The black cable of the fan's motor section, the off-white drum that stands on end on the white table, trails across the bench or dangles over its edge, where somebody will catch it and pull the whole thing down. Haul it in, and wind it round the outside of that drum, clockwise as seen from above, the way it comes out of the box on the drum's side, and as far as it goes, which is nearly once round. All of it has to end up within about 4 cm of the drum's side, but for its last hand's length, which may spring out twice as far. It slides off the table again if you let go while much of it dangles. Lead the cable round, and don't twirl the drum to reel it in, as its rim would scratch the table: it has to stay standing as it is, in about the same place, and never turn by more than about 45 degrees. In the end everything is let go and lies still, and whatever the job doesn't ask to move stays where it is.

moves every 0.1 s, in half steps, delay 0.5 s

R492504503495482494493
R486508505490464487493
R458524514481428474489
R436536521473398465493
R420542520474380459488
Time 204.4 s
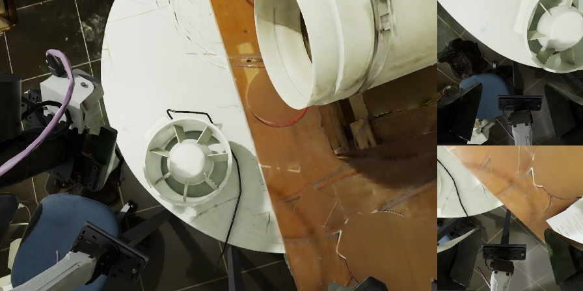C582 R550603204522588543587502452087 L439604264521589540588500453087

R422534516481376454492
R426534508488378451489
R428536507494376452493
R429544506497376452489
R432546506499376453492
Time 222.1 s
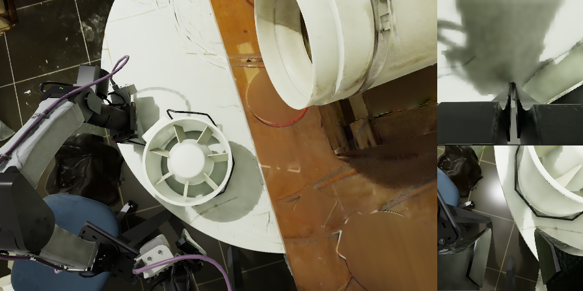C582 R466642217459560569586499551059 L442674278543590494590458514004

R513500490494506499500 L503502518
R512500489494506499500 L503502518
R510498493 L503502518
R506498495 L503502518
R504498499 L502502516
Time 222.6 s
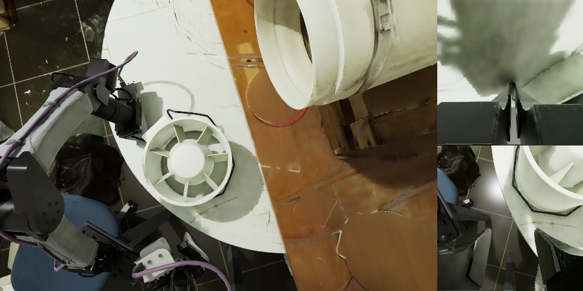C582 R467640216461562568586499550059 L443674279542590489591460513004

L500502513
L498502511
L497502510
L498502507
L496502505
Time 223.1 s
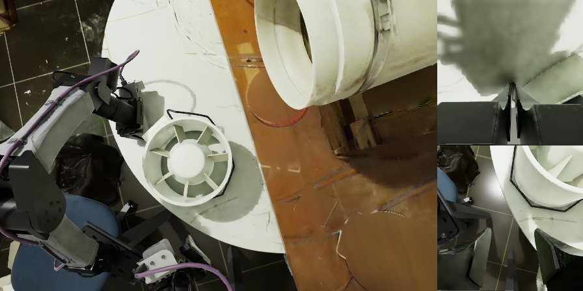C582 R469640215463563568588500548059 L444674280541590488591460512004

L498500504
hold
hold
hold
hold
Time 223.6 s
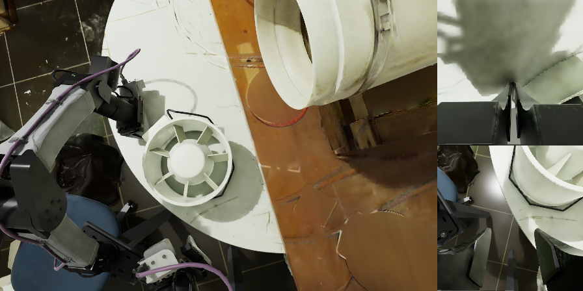C582 R469640215463564568588500548059 L444674281541590489591460512004

L498500501500500500514
L498500501500500500512
L500500500500500500510
L498504491
L497504490
L497504490
L497504490
L497504490
L496498488
L493492488497498502500
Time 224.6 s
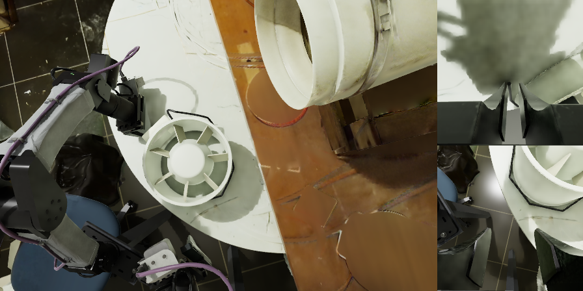C582 R469640215463564568588500548059 L444674282541591491591460511015

L490474493501498504500
L486458495505498506500
L481430504516500511500
L477404513526500515500
L479380521536502515500
L481370524541502514500
L485370526542502513516
L488374524541502511516
L494376522541502511524
L500376523543504510515
L506376521543504510524
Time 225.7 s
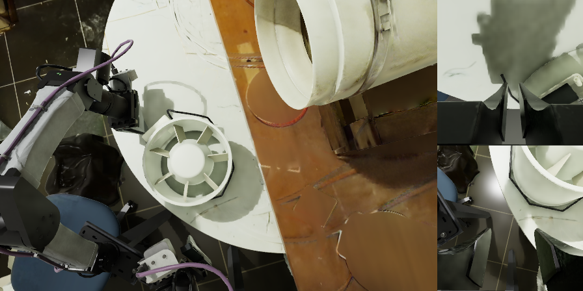C582 R469640215463564568588500548059 L439664287532595505594468505015

L507376520544504509516
L511394512536504505524
L512410506528504501515
L511430504522502499509
L508444504516502498500
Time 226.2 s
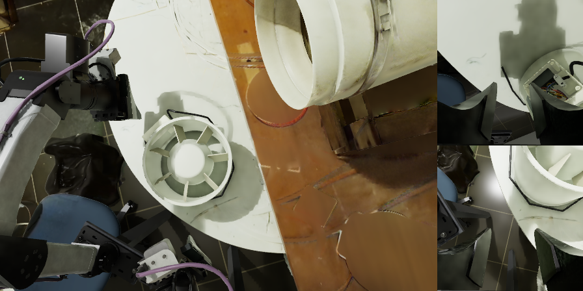C582 R469640215463564568588500548059 L437648292525594525597475497048

L508450501515502496500
L508450501515502496500
L508450501515502496500
L508450501515502496500
L508454501513502498500
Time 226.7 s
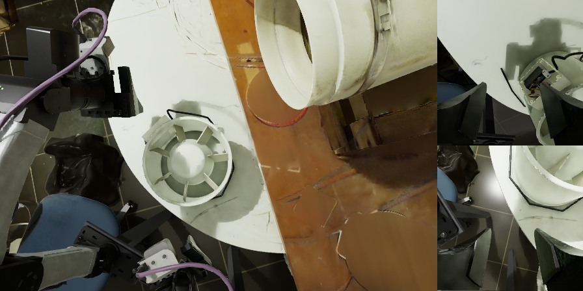C582 R469640215463564568588500548059 L438639293522591536598479492075

L506468501508500497500
L503488498
L500504497
L499510496
L499510496
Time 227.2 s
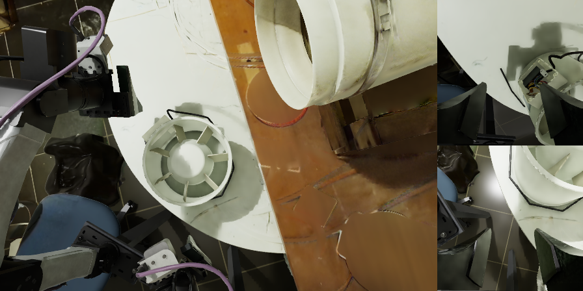C582 R469640215463564568588500548059 L439635294522589540597480491075

L499510496
L499508496
L499508498
L499508498
L500506500
L498506501
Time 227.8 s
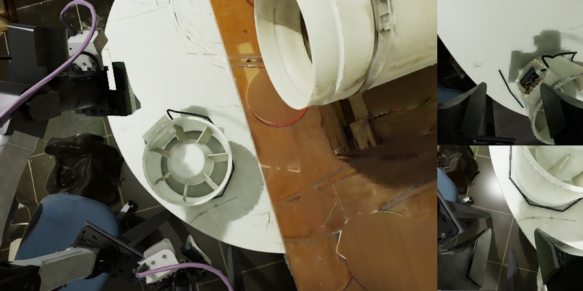C582 R469640215463563568588500548059 L439631294523587543597479490075

L498506501
L500506503
L500506503
L501504502
hold
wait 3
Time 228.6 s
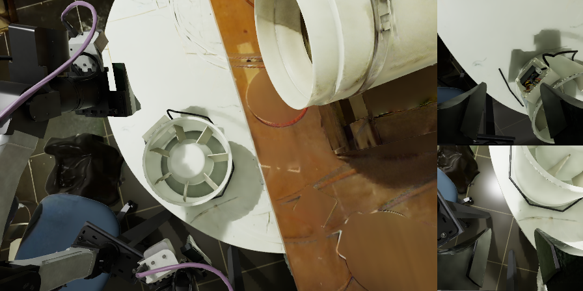C582 R469640215463563568588500548059 L439632294523588542597479490075

hold
hold
hold
hold
hold
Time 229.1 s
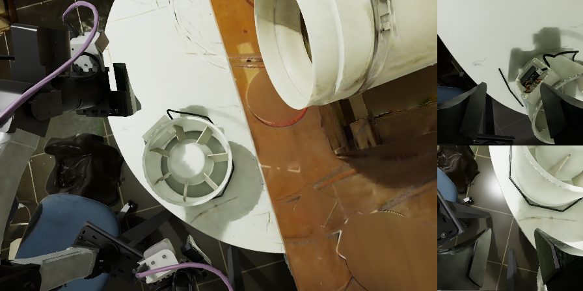C582 R469640215463563568588500548059 L439632294523588542597479490075

hold
hold
hold
hold
hold
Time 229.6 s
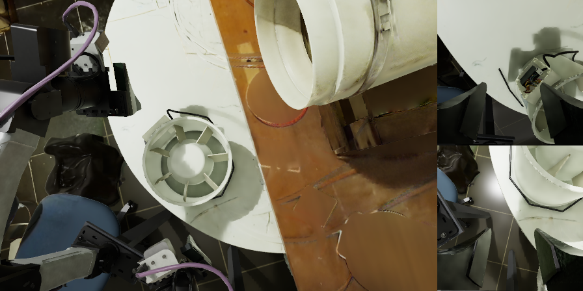C582 R469640215463563568588500548059 L439632294523588542597479490075

done
